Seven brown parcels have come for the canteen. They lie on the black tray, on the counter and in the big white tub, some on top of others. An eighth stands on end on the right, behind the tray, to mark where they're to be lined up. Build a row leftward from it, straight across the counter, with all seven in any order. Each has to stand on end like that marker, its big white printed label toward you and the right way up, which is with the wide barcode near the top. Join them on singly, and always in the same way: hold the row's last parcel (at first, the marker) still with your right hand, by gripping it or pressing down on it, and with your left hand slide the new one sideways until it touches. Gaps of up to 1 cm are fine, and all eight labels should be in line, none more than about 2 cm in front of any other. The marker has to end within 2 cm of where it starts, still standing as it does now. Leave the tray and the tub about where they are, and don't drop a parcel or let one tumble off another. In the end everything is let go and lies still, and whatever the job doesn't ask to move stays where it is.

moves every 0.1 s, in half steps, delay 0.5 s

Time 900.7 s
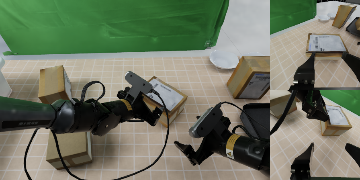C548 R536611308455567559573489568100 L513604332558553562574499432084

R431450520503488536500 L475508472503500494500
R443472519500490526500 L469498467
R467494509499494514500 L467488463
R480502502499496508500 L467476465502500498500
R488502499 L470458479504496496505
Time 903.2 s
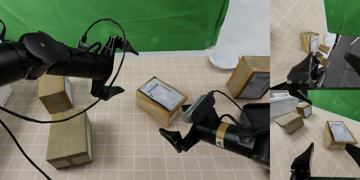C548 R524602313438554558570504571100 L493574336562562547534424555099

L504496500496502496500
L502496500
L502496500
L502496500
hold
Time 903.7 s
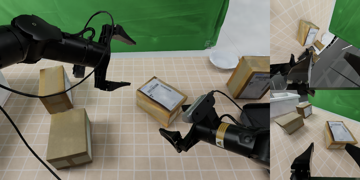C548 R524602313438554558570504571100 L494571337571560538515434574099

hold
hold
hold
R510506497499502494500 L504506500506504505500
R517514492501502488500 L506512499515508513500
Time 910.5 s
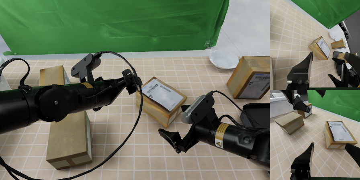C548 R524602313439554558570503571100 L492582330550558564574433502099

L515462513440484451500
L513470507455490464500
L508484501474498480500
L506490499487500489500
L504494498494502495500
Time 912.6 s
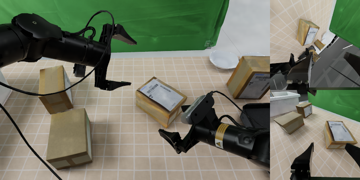C548 R524603312440555558570501571100 L495571337571560537518434572099

R514506495 L520548504573544558494
R509504493 L522546504573546558495
R508502495 L524544502573548556495
R508502495 L526542502573550556500
R506502495 L528540500573552554500
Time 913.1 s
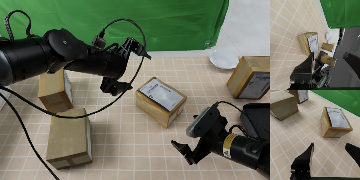C548 R534610308454566559573490568100 L501577338559565548556424532092

R504502496 L532540499571554552500
R504502498 L534542497568554548500
L536544495566554546500
L532542495549544534500
L528540496534532525500
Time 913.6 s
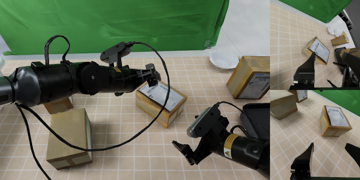C548 R535611308455567559573489567100 L508585338553561559583449478085

L518524494519518512500
L509510493512512505500
L505500494506506501500
L505498494504504500500
L504498496
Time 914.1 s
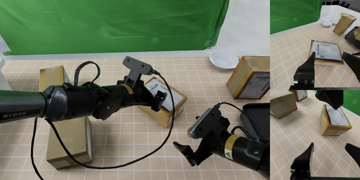C548 R535611308456567559573489567100 L515594337556553563578492438085

L504498496
L504498496
L502498496
L502498496
hold
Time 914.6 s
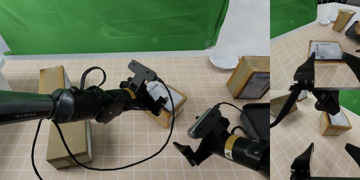C548 R535611308456567559573489567100 L517596337558553563574498433085

hold
hold
hold
L500508500
L500518502498500502500
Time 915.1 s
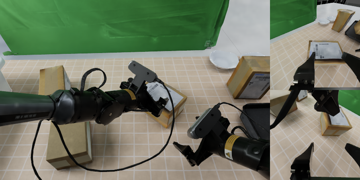C548 R535611308456567559573489567100 L517596336558552563574499432085

L500530502496500504500
L500542500493500507500
L498540498493500507500
L496536496493500507500
L489526489496500504500
L480518482
L472514472502498498500
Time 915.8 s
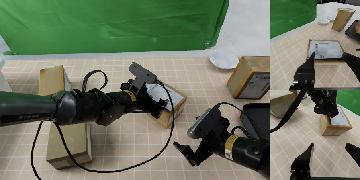C548 R535611308456567559573489567100 L517599336558553562573499432085

L463512463504498496500
L456514458507500493500
L456518456509500491500
R488490503503498506500 L461516461511500489500
R479480508503496512500 L467514467513500487500
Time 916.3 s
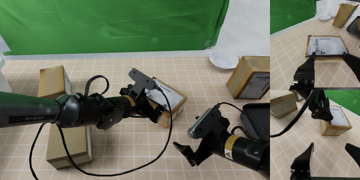C548 R535611308456567559573489567100 L516603334557555561573499432085

R455458514504492528500 L474516472511500487500
R432436522505490540500 L478518478509500489500
R436446528505492536500 L474510474506500495500
R448470527502494526500 L469500469
R469490519501496512500 L465488465
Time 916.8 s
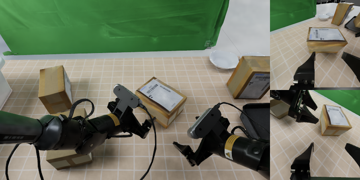C548 R535611308455567559573490568100 L507607325559549564573500432085

R483496512501498506500 L465478465
R491498507 L466462481501494494505
R495498506 L467450493499488492505
R495498506 L473440516485476483508
R495498506 L473440532470464479505
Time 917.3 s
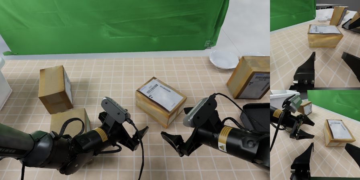C548 R525602311440555558571502571100 L501608319562543566573499432085

R497498506 L482438544449454466507
R498500504 L488434551438446457505
L494438547427446448505
L497442540423448444500
L501446534421450443500
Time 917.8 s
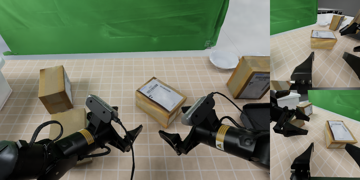C548 R524602312439554558570503571100 L495598316561539569577493436092

L503448530423454442500
L506450528423458440500
L512450523422460436500
L518454523422464436500
L520458520420468437500
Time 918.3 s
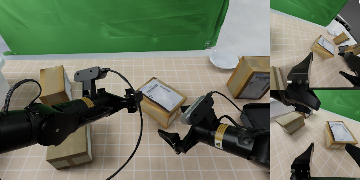C548 R523602312439554558570503571100 L492585327551552569583448478099

L522458520420472437500
L522454518424476436500
L519462512440484451500
L515472507455490464500
L510484501474498478500
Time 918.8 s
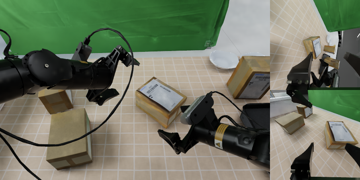C548 R523602312439554558570503571100 L492577334556562555552422535099

L506492499487500487500
L506494499494502495500
L506496499496502496500
L504496500
L504498500
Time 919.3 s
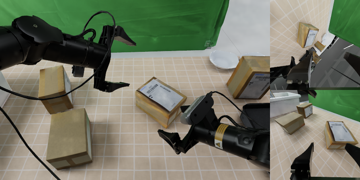C548 R523602312439554558570503571100 L494572337569560539517433572099

L504498500
hold
hold
hold
hold
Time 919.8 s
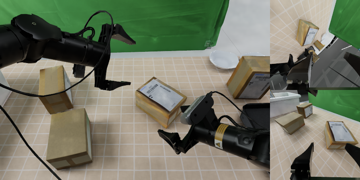C548 R523602312439554558570503571100 L494571337571559538514435575099

hold
R508506495500502496500 L502504500509504507500
R517514492501502490500 L504510500515508513500
R543534482498506476500 L510524501532516527500
R566554470495510462500 L516536503550524542500
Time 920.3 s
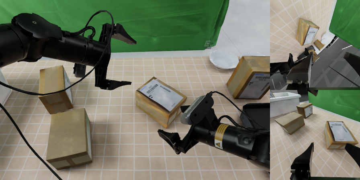C548 R523602312439554558570503571100 L495571337571559537514436575099

R566552468493510464500 L520548504563530553494
R556544473493508470500 L521554506567534556494
R532524481496504482500 L521554506569538558493
R519512488497502490500 L521552506571540558500
R511506491 L522548504571544558494
R507506491 L522546504571544556495
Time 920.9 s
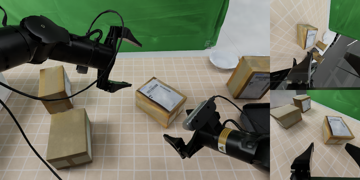C548 R529607310447561559572495570100 L497573337567562541531426560098

R507504491 L524544502571546556495
R507504491 L526542500571548554500
R505504494 L528540500571552552500
R504504496 L532540497571554550500
R502502496 L534544497568552546500
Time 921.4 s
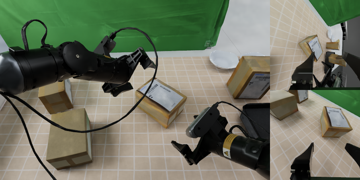C548 R534610308454566559573489568100 L503580338556564553571430510088

L534546495566552544500
L530542495549542534500
L528538496534532523500
L518522494517518511500
L511510493508510503500
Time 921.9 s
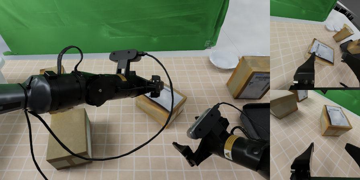C548 R535611308455567559573489568100 L510587338553558561585463462085

L507502493506506499500
L505500494
L505500494
L503500494
L503500494
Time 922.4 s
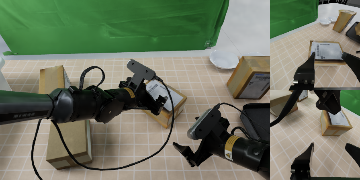C548 R535611307455567559573489568100 L516596337557553563575498434085

L504500496
hold
hold
hold
hold
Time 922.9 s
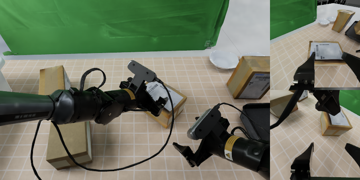C548 R535611307455567559573489568100 L517596336558551563574499432085

L498510500498500502500
L498520500496500504500
L498530500495500506500
L498538500493500507500
L496536498493500507500
L494532497493498507500
L487520489496498504500
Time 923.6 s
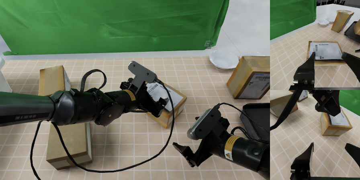C548 R535611307455567559573489568100 L517597336559551563573499432085

L480514482
L469512469502500498500
L458512459504500496500
L454514456507500493500
L454518454507500493500
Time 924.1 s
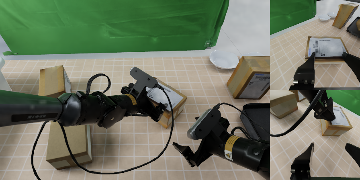C548 R535611307455567559573489568100 L517603336557555561573499432085

R490490505503500506500 L456524456507500493500
R481480510503498512500 L460530459507500491500
R455458518504494528500 L467530465507500493500
R434436526506492542500 L476524474507500491500
R434444528505492538500 L476506474506500495500
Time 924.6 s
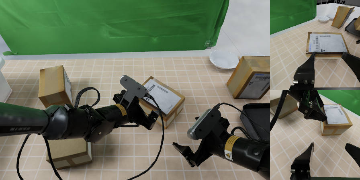C548 R535611307455567559573489568100 L511603329559550564573499432084

R448466529502494526500 L469494471
R470486521501496514500 L465482467
R483492514501498508500 L465472467
R491494509 L468456479503496494505
R493496509 L471446490503490490505
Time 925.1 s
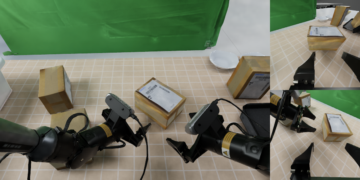C548 R528605309445559558572498570100 L503609321561544566573499432084

R493496509 L475436514486476483508
R495496508 L477434532472464476505
R495496506 L484432544451454466507
R498496504 L490428549438448455505
L494430547429448448505
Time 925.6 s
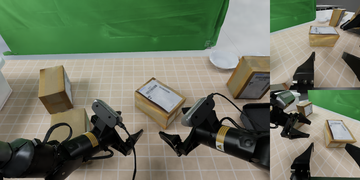C548 R524603311440555558570503571100 L496604315562541567574499432087

L497434540425448444500
L501440534425452442500
L505442530425454440500
L508444525424458438500
L514446523424460436500
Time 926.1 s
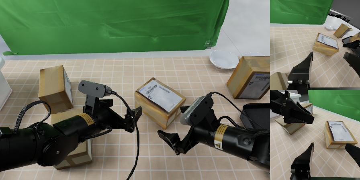C548 R523602312438554557570504571100 L493590323553546571585468458098

L518450523422464436500
L520452522420468437500
L520452518422474436500
L519450516426476438500
L517456511442484451500
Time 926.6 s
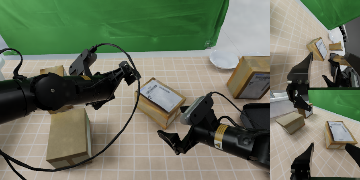C548 R523602312438554558570504571100 L491580332551560562568428513099

L515464507457490462500
L510478501476498478500
L508486497489500489500
L506488497495502494500
L504490498
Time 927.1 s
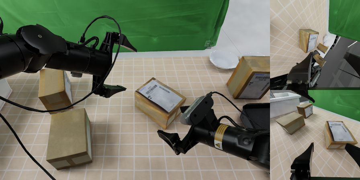C548 R523602312438554558570504571100 L493574337565562543526428564099

L504490498
L504490498
L504492500
L502494500
hold
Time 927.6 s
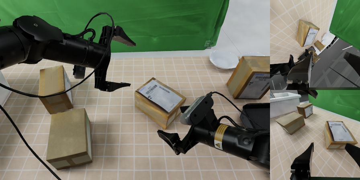C548 R523602312438554558570504571100 L494572337570560538515435575099

hold
hold
hold
R508508497501502494500 L502506500508504505500
R517514492501502488500 L504512500515508513500
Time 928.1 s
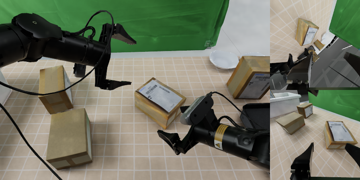C548 R523602312438554558570504571100 L495571337571559537515435575099

R543534482498506474500 L512524499532516527500
R566556472495510462500 L516538501548522542500
R566554468495508464500 L518550502561530553494
R554544471493506470500 L518556504567534558494
R532526481496504482500 L518554504569538560493
R517514488497502490500 L518550504571540558500
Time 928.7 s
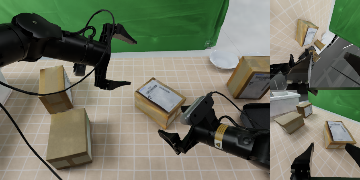C548 R524603312440555558570501571100 L495571337571560538519433571099

R509508491 L518548504571542556494
R507506491 L520546502571544556495
R505506492 L524544502571548556495
R505506492 L526540500573550554500
R505506492 L528540498571552552500
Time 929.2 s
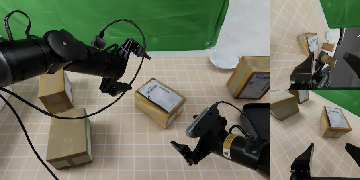C548 R533610308454566559572490568100 L500577338559565548557424532092

R503504494 L530540497571552550500
L532544495568554548500
L534544493566554544500
L530542493549544532500
L528538494532532521500
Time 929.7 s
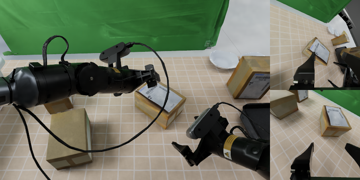C548 R534611308455567559572489568100 L507585338553561559583450477085

L518524494517518511500
L511510493508510503500
L507500493506506501500
L505498494504504500500
L505498494
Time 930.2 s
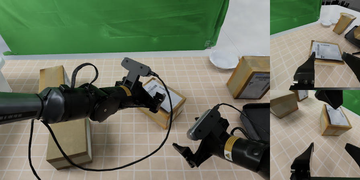C548 R534611307455567559572489568100 L514594336557553563577493437085

L505498494
L503498494
L504500496
hold
hold
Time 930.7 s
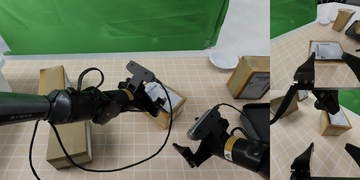C548 R534611307455567559572489568100 L515596336558553562574499433085

hold
hold
L500510500
L500520500498500502500
L500530500496500504500
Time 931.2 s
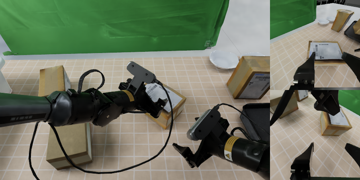C548 R534611307455567559572489568100 L516596335559552562573499432085

L498538500493500507500
L496536498493500507500
L494534497493500507500
L487522489496498504500
L478514482
L467512471502498498500
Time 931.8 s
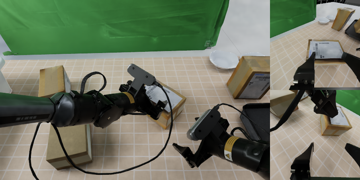C548 R534611307455567559572489568100 L516599335558553562573499432085

L459512461504500496500
L454514456507500493500
L454518456507500491500
R488490505501500508500 L456524458507500491500
R479480508503498514500 L459528461507498491500
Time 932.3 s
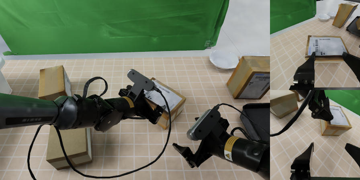C548 R534611307455567559572489568100 L515603333557554561573499432085

R453456514504496528500 L470518473511498489500
R429436520505492540500 L476516480509500489500
R430444526505492538500 L474506476505498494500
R442464525502494528500 L467494471
R463484517501496514500 L463484467
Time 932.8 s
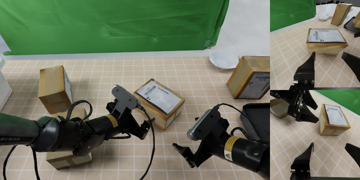C548 R534611307455567559573490568100 L506607324560549564573499432084

R481492512501500508500 L463474469
R491496509 L464458483501494494505
R493496509 L467444495501488490505
R493496507 L473436516486476483508
R493496507 L477436534472464476505
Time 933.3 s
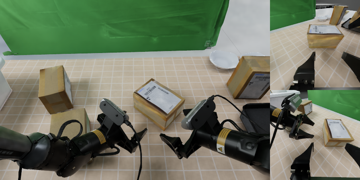C548 R524603310441556558571501571100 L500609317562543565573499431084

R495496506 L484434548451452466507
R496496504 L491428555438446455505
L496430551429446448505
L500434542425448444500
L503440536423452442500
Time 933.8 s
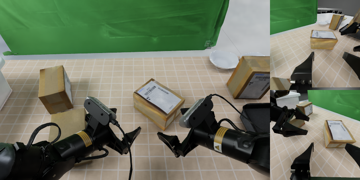C548 R523602310440555558571503570100 L494598315561540569576494436092

L507444532423454440500
L510446527422458438500
L514448525422460436500
L518454523420464437500
L520454520420466435500
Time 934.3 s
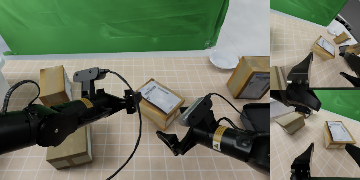C548 R522602311439554559571503570100 L491586327550552569583449478099

L522452518422472436500
L522450518424476436500
L519458512441484449500
L515466507457490462500
L510478501474496478500
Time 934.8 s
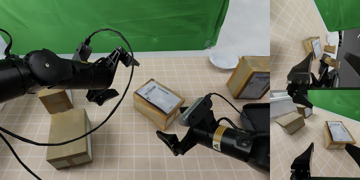C548 R522602311439554559571503570100 L492577334556563555552423536099

L506486499487500489500
L504490498494502495500
L504492498
L504492498
L502492500
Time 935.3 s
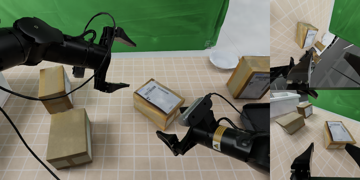C548 R522602311439554559571503570100 L494572337570560539517433572099

L502492500
L502496500
hold
hold
hold
